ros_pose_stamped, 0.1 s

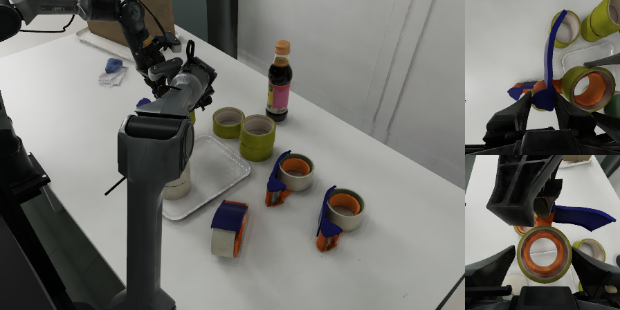R 357 116 135, 10 60 -80, 99 -13 3, 99. L 373 212 146, 17 -9 -98, -25 -97 4, 40. Camera -74 -582 749, 48 54 -69, 75 -66 0
right_pose: {position: {x: 0.3571, y: 0.1155, z: 0.1350}, orientation: {x: -0.708, y: -0.630, z: -0.248, w: 0.200}}
right_gripper: {position: 0.0994}
left_pose: {position: {x: 0.3730, y: 0.2123, z: 0.1457}, orientation: {x: 0.987, y: -0.125, z: 0.092, w: 0.033}}
left_gripper: {position: 0.0403}

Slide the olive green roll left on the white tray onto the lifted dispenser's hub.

right_pose: {position: {x: 0.3550, y: 0.1007, z: 0.1548}, orientation: {x: -0.709, y: -0.625, z: -0.257, w: 0.200}}
right_gripper: {position: 0.0998}
left_gripper: {position: 0.0000}
